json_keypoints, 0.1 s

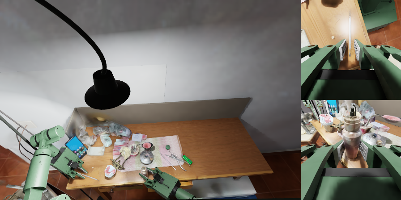R 400 41 50, 54 67 -50, 78 -63 0, 36. L 401 394 25, -9 -28 -96, -95 30 0, 22. Base. Camera 111 -1 903, 71 0 -70, -1 -100 -1
{"right": {"points": [334.5, -39.7, 110.4, 377.8, 58.7, 50.2, 421.3, 23.8, 50.3]}, "left": {"points": [412.2, 427.4, 140.0, 381.4, 399.8, 25.4, 421.4, 387.3, 25.3]}, "base": [0.0, 0.0, 0.000]}

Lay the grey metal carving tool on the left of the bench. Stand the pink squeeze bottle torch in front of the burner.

{"right": {"points": [334.6, -39.5, 110.4, 380.6, 56.6, 50.2, 418.6, 26.1, 50.3]}, "left": {"points": [412.6, 427.5, 149.7, 378.5, 400.9, 35.1, 424.8, 386.4, 35.0]}}
